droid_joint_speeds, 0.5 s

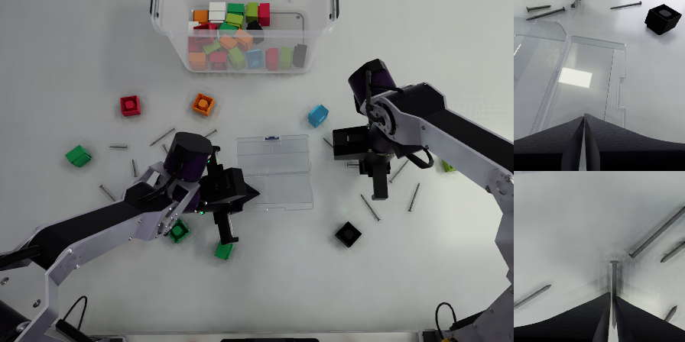R joints 19 111 66 -45 0 -69, 311 -184 17, -2 0 -100, 100 -3 -2, 2. L joints -32 106 40 9 29 38, 261 23 14, 14 -67 -73, -98 -18 -2, 0. Camera 119 6 751, 24 1 -97, -3 -100 -2

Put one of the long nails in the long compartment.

[0.00, -0.08, 0.07, -0.15, 0.00, 0.00, 1.00, 0.00, 0.00, 0.00, 0.00, 0.00, 0.00, 1.00]
